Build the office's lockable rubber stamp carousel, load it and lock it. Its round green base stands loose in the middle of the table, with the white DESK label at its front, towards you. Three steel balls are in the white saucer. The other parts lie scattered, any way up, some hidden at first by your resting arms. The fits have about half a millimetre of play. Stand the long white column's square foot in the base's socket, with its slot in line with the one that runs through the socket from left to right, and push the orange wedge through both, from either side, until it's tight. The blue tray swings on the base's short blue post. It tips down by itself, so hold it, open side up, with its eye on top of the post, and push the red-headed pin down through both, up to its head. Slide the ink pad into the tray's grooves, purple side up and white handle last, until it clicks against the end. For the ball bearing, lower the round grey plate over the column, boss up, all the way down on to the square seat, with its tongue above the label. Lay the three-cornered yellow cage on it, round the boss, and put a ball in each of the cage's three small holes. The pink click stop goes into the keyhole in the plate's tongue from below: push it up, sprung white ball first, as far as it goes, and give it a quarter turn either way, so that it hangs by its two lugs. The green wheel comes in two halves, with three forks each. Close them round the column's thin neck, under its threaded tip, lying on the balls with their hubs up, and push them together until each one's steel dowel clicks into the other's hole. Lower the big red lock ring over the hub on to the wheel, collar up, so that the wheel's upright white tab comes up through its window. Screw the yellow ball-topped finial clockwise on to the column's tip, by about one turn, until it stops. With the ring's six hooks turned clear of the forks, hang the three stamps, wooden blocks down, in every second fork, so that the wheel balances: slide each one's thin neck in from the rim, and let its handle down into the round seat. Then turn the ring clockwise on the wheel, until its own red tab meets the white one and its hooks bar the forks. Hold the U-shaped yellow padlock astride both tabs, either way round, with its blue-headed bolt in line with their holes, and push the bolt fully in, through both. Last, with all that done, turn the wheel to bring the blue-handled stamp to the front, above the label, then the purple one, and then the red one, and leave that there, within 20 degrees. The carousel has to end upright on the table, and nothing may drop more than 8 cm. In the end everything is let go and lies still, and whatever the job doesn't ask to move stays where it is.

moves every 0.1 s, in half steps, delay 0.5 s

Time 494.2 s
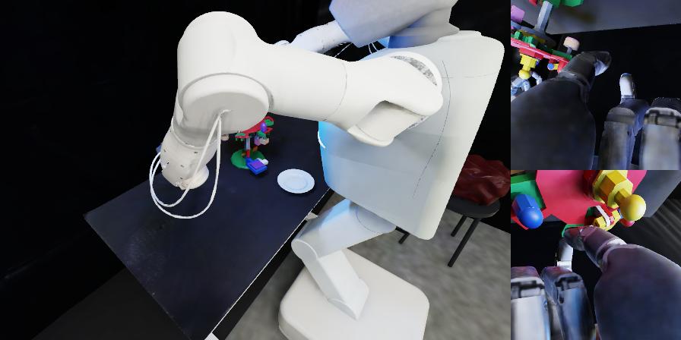C538 R492596484474593473549489413000e599524494 L444610411509577564414474543022e488524326

R522496491496506502500
R523500492493508502500
R525504493493508502500
R526504492493508502500e512472491
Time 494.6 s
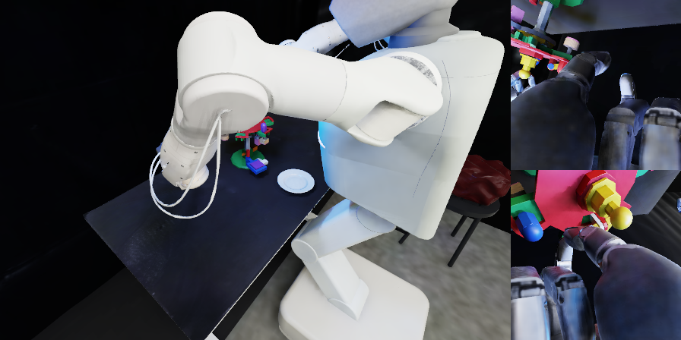C538 R497595482472592471545485412000e603520494 L444610411509577564414474543022e488524326

R526504492493508502500e507464488
R525500493496508502500
R526502492493508502500
R518502496496506502500
